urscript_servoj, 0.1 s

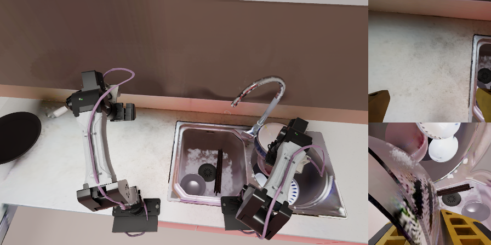R joints -35 59 57 -77 0 84, 145 -331 374, 16 -10 -98, -85 48 -19, 16. L joints 13 78 99 -84 7 10, 276 272 521, 47 -2 -88, 1 -100 2, 94. Camera -169 27 1145, 54 -1 -84, -2 -100 -1
servoj([-0.6130, 1.0344, 0.9892, -1.3387, -0.0083, 1.4696]) # right
rq_move(211) # right
servoj([0.2237, 1.3600, 1.7226, -1.4644, 0.1149, 0.1806]) # left
rq_move(0) # left

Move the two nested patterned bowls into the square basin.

servoj([-0.3490, 0.9303, 1.1600, -1.4665, -0.0071, 1.5764]) # right
rq_move(255) # right
